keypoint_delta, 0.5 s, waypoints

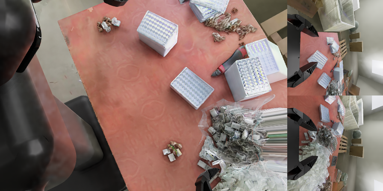R 238 764 -32, 62 57 53, 65 0 -76, 94. L -46 758 573, 82 56 13, 16 0 -99, 94. Camera 952, 0 96 27, 100 0 0

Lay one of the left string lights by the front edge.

L491504492447558502475531491
